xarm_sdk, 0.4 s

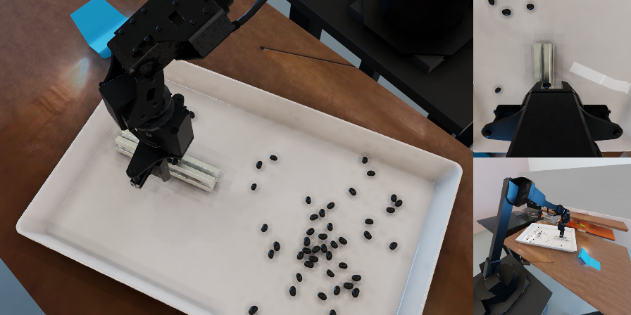R 402 -35 35, -1 2 -100, 92 40 0, 23. Camera 516 209 533, -31 -35 -89, -74 67 0
arm.set_servo_cartesian([401.9, -35.1, 35.4, 179.8, -1.3, 113.4])
arm.set_gripper_position(354)

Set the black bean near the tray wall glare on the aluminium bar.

arm.set_servo_cartesian([407.8, -2.5, 47.7, 180.1, -1.4, 98.8])
arm.set_gripper_position(376)
